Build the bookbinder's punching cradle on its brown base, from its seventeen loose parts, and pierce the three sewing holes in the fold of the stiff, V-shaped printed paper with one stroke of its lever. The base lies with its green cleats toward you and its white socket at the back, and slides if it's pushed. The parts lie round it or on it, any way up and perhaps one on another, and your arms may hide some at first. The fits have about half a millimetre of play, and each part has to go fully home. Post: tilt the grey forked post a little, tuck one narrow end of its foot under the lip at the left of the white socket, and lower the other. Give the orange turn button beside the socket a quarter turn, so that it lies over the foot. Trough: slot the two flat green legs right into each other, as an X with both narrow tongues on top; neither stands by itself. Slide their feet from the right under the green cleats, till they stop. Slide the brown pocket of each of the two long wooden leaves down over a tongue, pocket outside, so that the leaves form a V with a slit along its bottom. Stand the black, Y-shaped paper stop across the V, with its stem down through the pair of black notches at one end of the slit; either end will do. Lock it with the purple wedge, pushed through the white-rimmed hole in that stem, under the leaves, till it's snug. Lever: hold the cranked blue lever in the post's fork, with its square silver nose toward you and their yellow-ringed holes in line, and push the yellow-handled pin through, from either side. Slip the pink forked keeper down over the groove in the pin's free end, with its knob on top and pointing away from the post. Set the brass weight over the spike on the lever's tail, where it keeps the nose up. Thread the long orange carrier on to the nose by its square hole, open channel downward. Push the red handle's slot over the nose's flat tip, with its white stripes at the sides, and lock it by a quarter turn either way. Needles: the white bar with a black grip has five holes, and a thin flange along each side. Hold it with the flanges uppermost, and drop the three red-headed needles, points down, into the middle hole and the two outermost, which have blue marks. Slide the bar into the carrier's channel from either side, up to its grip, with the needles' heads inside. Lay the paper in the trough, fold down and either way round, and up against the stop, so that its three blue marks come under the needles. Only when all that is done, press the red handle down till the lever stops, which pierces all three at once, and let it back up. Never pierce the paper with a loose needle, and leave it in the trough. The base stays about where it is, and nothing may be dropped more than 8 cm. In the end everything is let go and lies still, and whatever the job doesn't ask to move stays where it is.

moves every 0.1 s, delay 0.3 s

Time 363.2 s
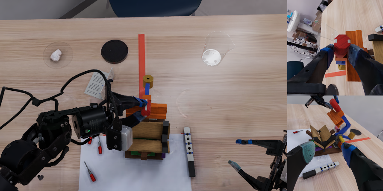C571 R545657274409504542540483590039e588611221 L502657298588535533497573432020e426623240

L499501498
L499501498
hold
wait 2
L500501500500500500514
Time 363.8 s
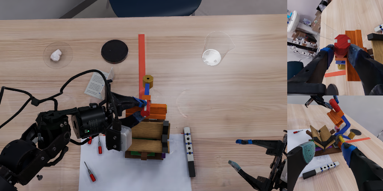C571 R545657274409504542540483590039e588611221 L502657298588535533496573432020e426623240

L500501500500500500511
L500500500500500500507
hold
hold
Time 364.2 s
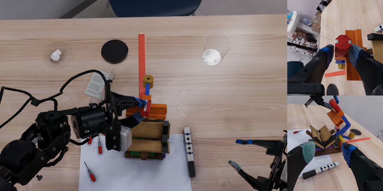C571 R545657274409504542540483590039e588611221 L501657297588535533496573432026e426623239

hold
R496509497497508499500 L489496496
R493518494493515497500 L478492492
R489524487490516498500 L468493488496498496500
R489522487491515499500 L463495487493496492500
